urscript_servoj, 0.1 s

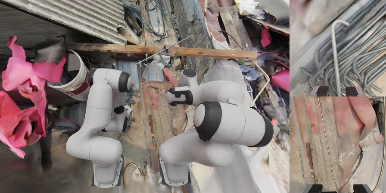R joints 23 -20 -37 -165 -22 147 52, 339 -262 278, 0 0 -100, 0 -100 0, 34. L joints -11 55 -4 -151 -9 214 -11, 326 132 -10, 15 -1 -99, 76 -64 12, 18. Camera -192 -11 1216, 51 -2 -86, -3 -100 1
servoj([0.4026, -0.3458, -0.6381, -2.8857, -0.3804, 2.5701, 0.9036]) # right
rq_move(144) # right
servoj([-0.1922, 0.9528, -0.0756, -2.6273, -0.1632, 3.7285, -0.1871]) # left
rq_move(197) # left

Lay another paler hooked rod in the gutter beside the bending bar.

rq_move(138) # right
servoj([-0.1312, 0.9522, -0.0966, -2.6103, -0.1689, 3.7012, -0.2411]) # left
rq_move(193) # left
